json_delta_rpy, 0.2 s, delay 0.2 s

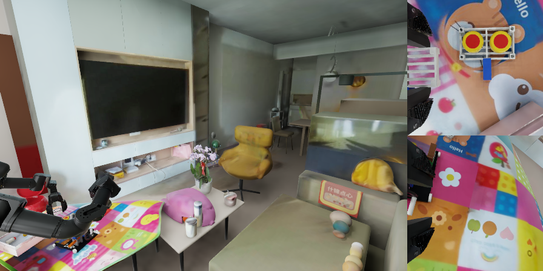R 515 -129 239, 35 38 -86, 27 -92 -29, 46. L 481 380 49, -3 -6 -100, -90 43 0, 56. Camera -243 -1218 1021, 89 39 -24, 41 -91 0

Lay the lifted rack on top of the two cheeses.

{"left": {"position": {"x": -0.4, "y": -2.1, "z": -0.2}, "grip": 0.18}}
